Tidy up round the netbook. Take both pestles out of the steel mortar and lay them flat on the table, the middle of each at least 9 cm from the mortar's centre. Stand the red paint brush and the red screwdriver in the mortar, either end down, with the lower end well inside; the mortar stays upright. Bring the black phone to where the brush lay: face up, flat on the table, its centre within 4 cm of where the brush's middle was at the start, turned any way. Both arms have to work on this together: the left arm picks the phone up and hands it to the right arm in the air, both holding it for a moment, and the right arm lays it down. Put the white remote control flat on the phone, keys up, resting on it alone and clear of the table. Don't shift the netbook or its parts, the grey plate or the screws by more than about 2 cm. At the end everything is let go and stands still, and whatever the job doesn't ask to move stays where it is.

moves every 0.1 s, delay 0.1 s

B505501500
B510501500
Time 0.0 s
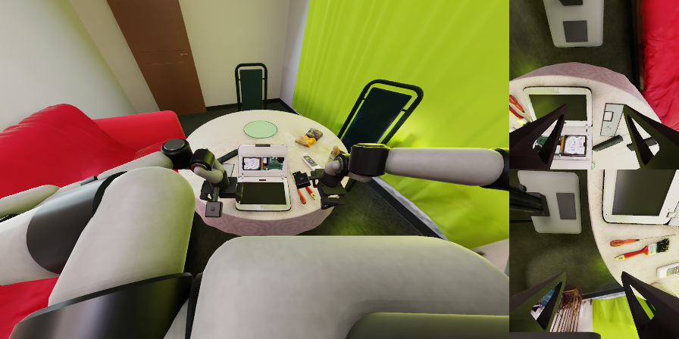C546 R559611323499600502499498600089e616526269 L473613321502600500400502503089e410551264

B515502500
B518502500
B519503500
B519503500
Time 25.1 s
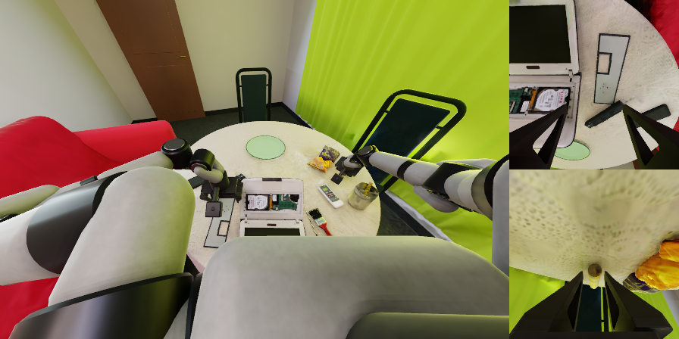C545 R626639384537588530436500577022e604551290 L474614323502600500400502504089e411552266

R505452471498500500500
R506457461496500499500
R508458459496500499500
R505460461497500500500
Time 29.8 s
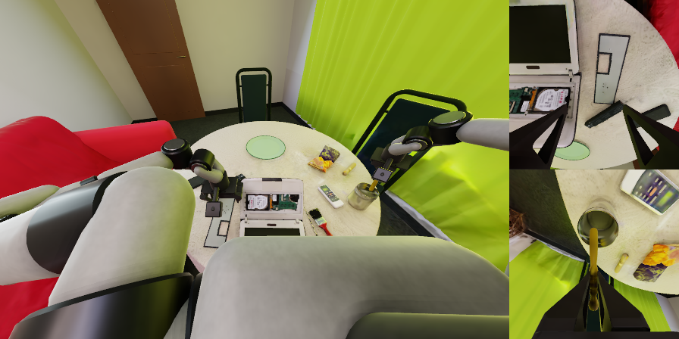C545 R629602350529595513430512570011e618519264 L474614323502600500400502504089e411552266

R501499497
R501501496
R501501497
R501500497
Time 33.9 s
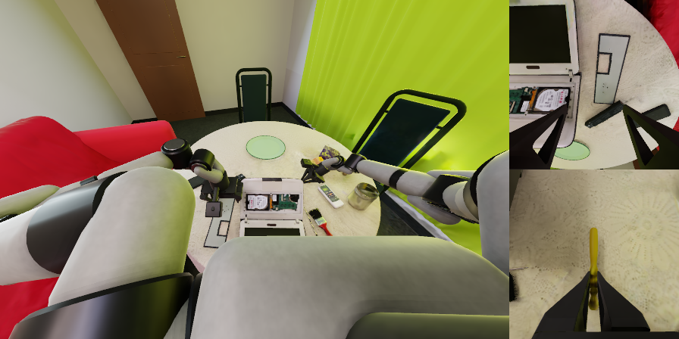C545 R561644368438579500501501600011e602560289 L474614323502600500400502504089e411552266

R497505503
R497503504
R497504504
R498505503
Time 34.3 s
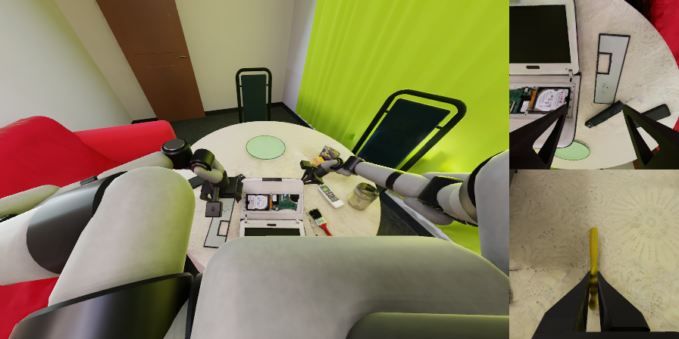C545 R561646368438579500501500600011e601562290 L474614323502600500400502504089e411552266

R497506502
R497503503
R497501503
R498498504
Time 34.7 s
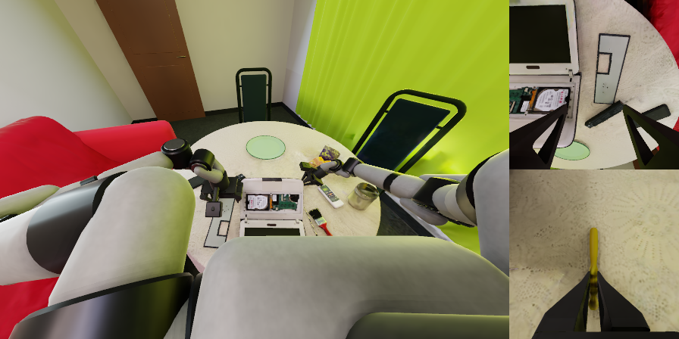C545 R561648368438579500501501600011e600563290 L474614323502600500400502504089e411552266

R498499503
R498499503
R498499503
R498499503
R499499502
hold
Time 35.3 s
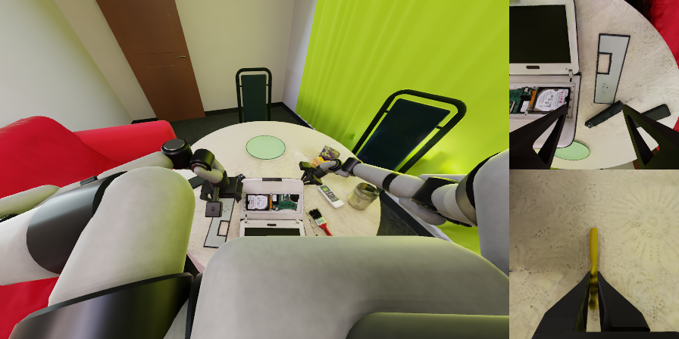C545 R560648369438579501501500600011e600563290 L474614323502600500400502504089e411552266

hold
hold
R500500500500500500524
R500500500500500500524
R500500500500500500520
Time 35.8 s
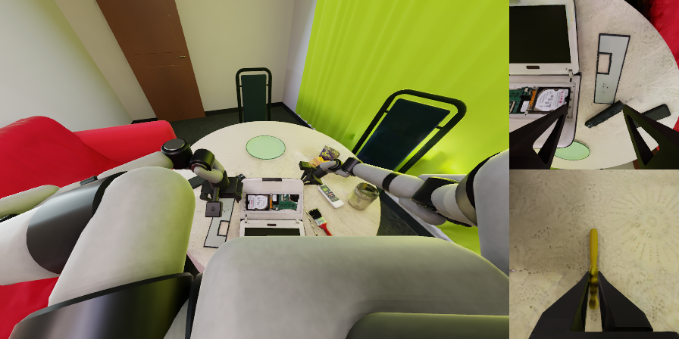C545 R560648369438579501501500600030e600563290 L474614323502600500400502504089e411552266

hold
hold
hold
hold
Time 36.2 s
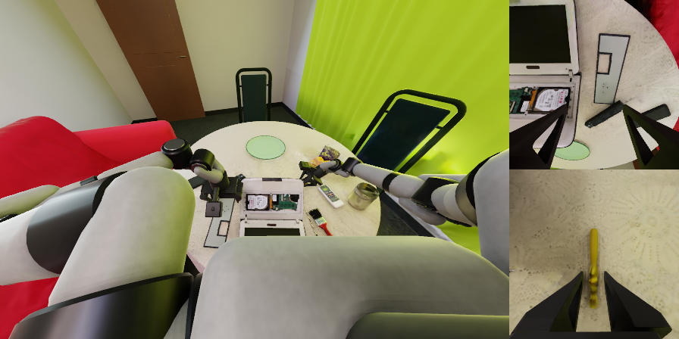C545 R560648369438579501501500600033e601563290 L474614323502600500400502504089e411552266

R500489500
R500480500
R504467499500499499493
R511459500501498498493
R523471492503492497495
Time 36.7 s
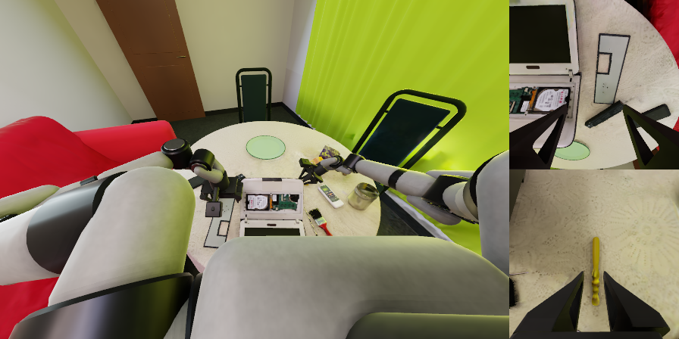C545 R559640368438578500500499600029e603559288 L474614323502600500400502504089e411552266

R533489482504487495500
R526501482502491496500
R518504480502490496500
R512504476504485495500
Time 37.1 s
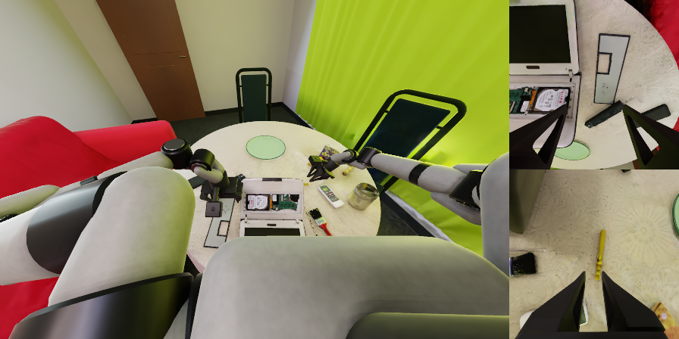C545 R569634364442582497484492598026e608553285 L474614323502600500400502504089e411552266

R507505472504482494500
R506504473505482494500
R503502474505482494500
R502501475506483494500
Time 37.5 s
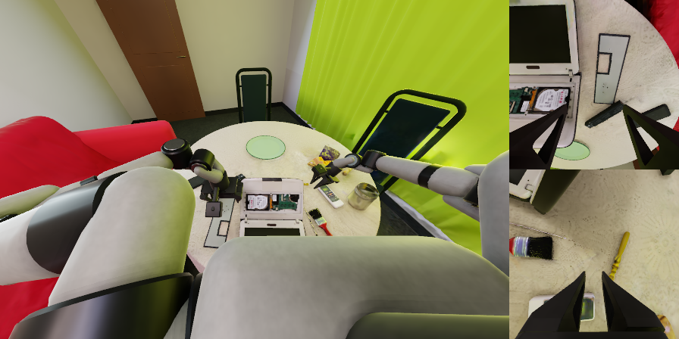C545 R570636353451586489458488590026e611551282 L474614323502600500400502504089e411552266

R503501476506483494500
R504499477506482495500
R504498478506482495500
R504500477506483494500
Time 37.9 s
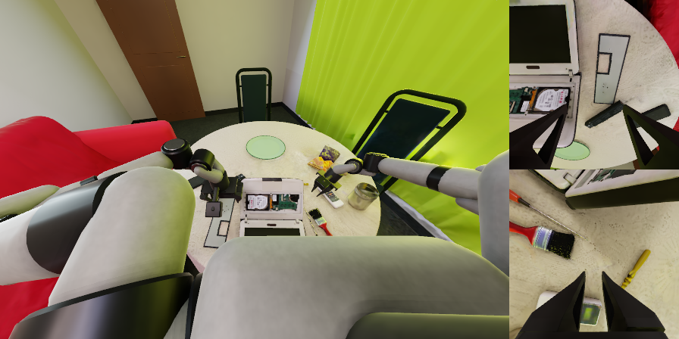C545 R570637343461591485436485575026e613548279 L474614323502600500400502504089e411552266

R502500477506483494500
R502499477506483494500
R501499477506482495500
R501499477506482495500
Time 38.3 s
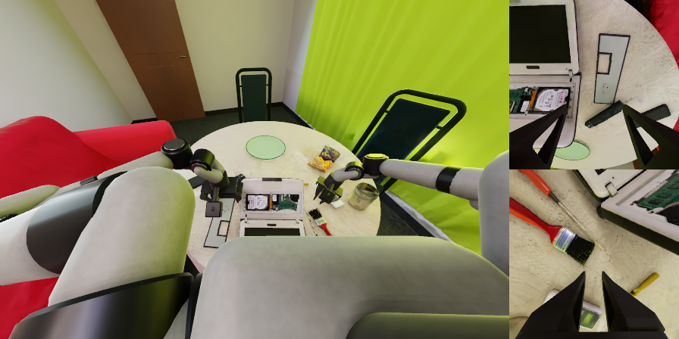C545 R570638334472595485418484555026e615544276 L474614323502600500400502504089e411552266

R500499478506483494500
R498499477506483494500
R496499478506482495500
R496499477506482495500
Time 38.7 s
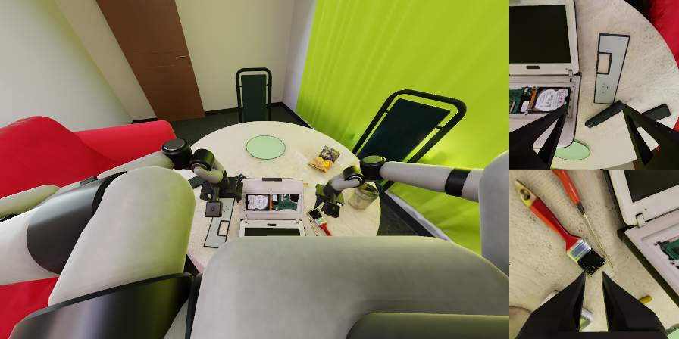C545 R568639325483598488406488532026e617541273 L474614323502600500400502504089e411552266

R495499477506483495500
R494499477506483495500
R494500479506484495500
R494499483505487496500
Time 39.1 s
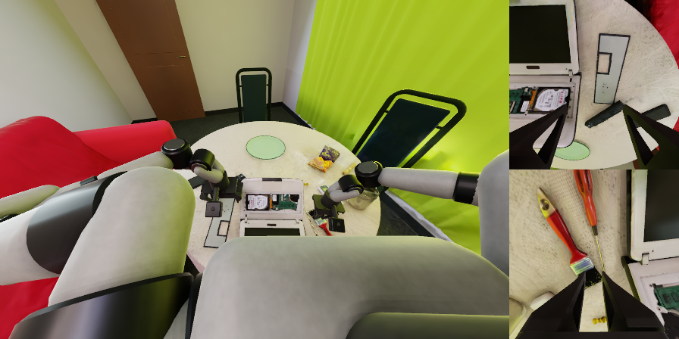C545 R565640316493599493400493506026e618539271 L474614323502600500400502504089e411552266

R495499486504490497500
R498499493502495498500
R498499493502496498500
R498500493502495498500
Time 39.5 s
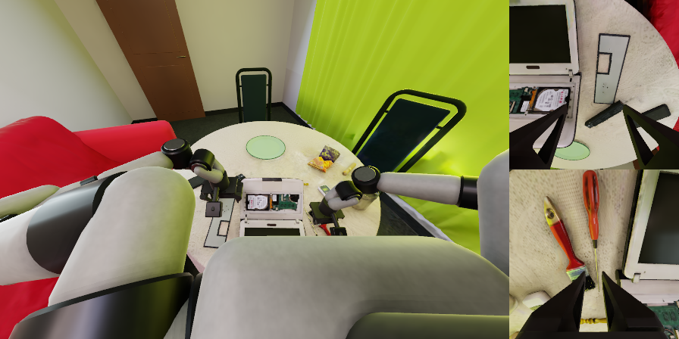C545 R563640312496600496400496495026e618539269 L474614323502600500400502504089e411552266

R497500491502495498500
R500500494502496498500
R499499494501497498500
R500499494501497498500
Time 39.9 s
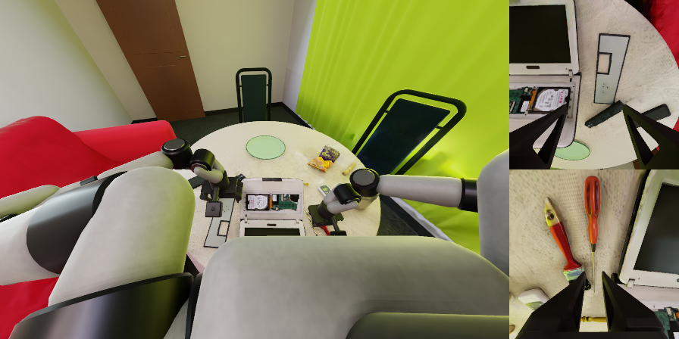C545 R562640310498600498401498488026e618538269 L474614323502600500400502504089e411552266

R499500494501497498500
R499500494501497498500
R501500496
R500499497
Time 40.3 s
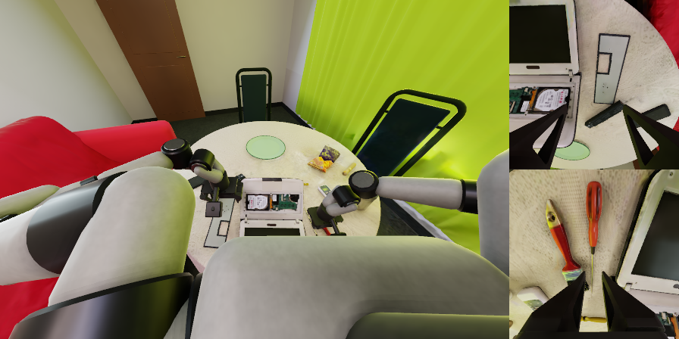C545 R561640309499600500401499484026e618538269 L474614323502600500400502504089e411552266

R502499498
R502499498
R502499498
R502500499
R501500499
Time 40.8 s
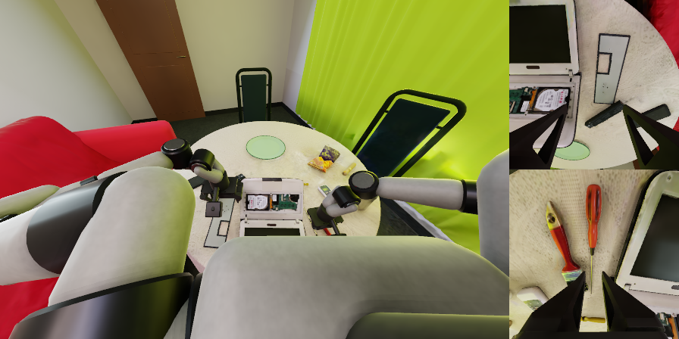C545 R561640308500600500401500484026e618538268 L474614323502600500400502504089e411552266

hold
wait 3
R500502500
R501504500
R501506500500501500500
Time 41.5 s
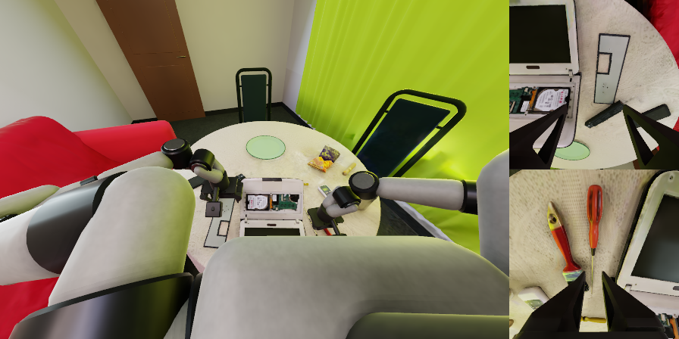C545 R562640308500600500401500484026e618538268 L474614323502600500400502504089e411552266

R499506499
R500506499
R501507499
R499507499500501501500
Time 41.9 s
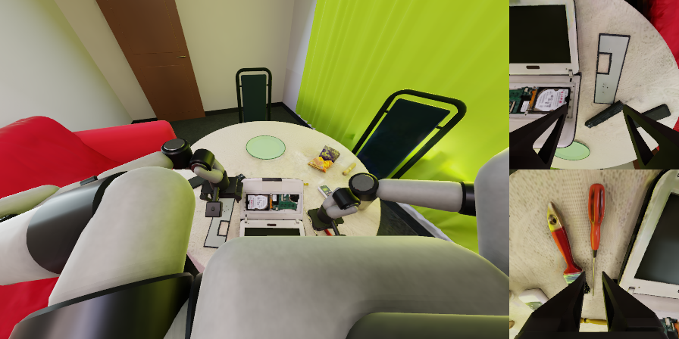C545 R563642308501600500401501485026e618539268 L474614323502600500400502504089e411552266

R498506499
R497506499
R498507499
R498508500499501501500
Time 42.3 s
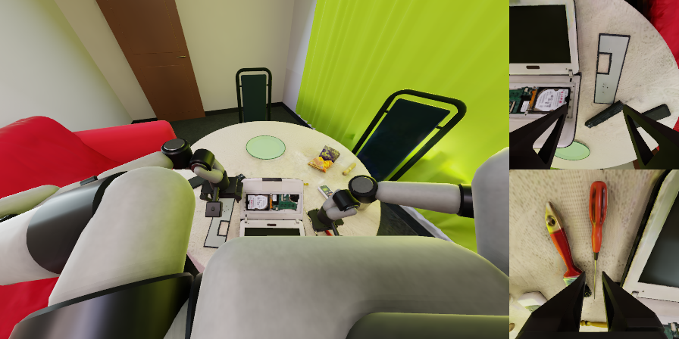C545 R563643308501600501401501486026e618540268 L474614323502600500400502504089e411552266

R498507499
R497506500
R496506500
R497507500
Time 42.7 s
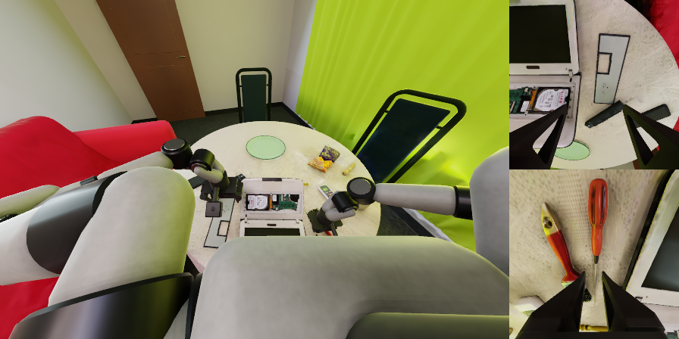C545 R563646308501600500401501487026e618542269 L474614323502600500400502504089e411552266

R497506500
R497506500
R497506501
R497507501
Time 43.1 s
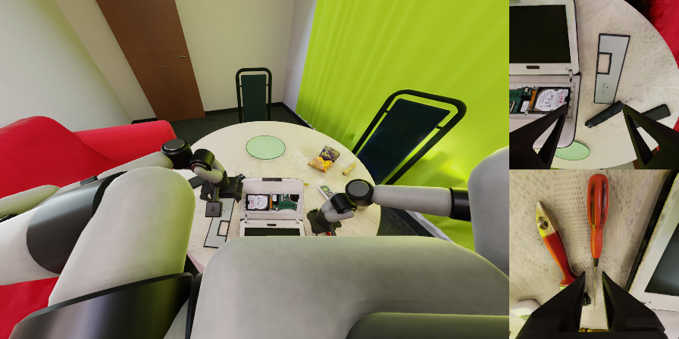C545 R563648308501600500401501487026e618543269 L474614323502600500400502504089e411552266

R497507500
R497507500
R497505500
R498505501
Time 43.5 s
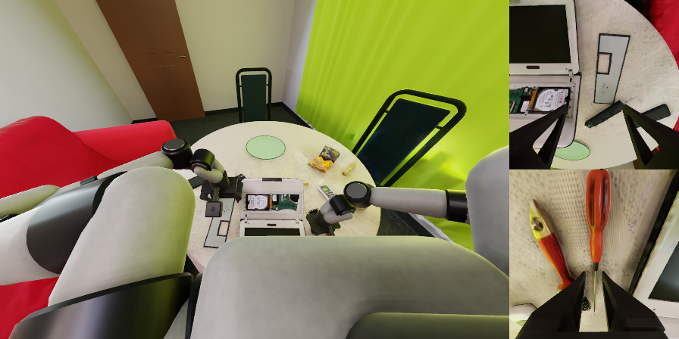C545 R563650307501600500401501487026e617544269 L474614323502600500400502504089e411552266

R500500500500500500500
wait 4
R499500501
R499500501500500500474
R500500501500500500474
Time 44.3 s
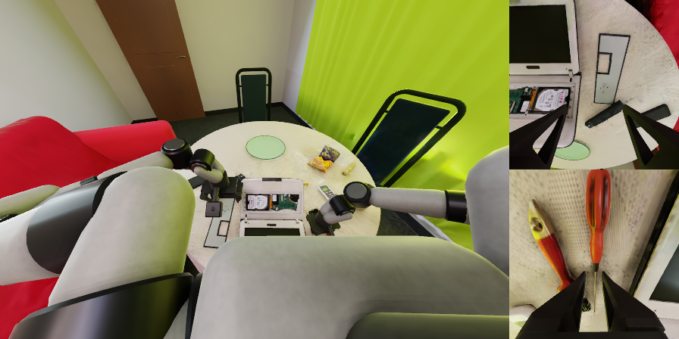C545 R563650307501600500401501487019e617545270 L474614323502600500400502504089e411552266

R500500500500500500487
hold
hold
hold
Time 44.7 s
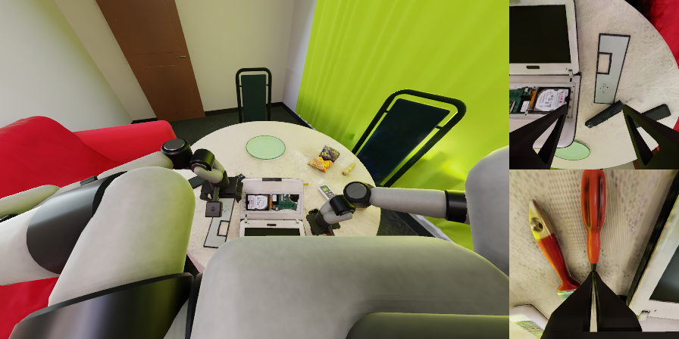C545 R563650307501600500401501487003e618543269 L474614323502600500400502504089e411552266

R500490500
R500480500
R500465501
R502456502
R503448501
